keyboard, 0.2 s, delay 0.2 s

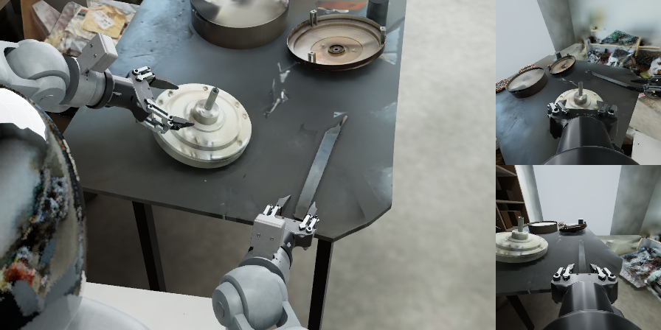R 86 1003 773, 32 38 87, 94 1 -34, 43. L -119 904 914, 68 62 40, 37 18 -91, 83. Camera 1033, 0 76 65, 100 1 0

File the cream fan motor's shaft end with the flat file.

R> d1 f2 x1 L> d4 f3 w3 x1
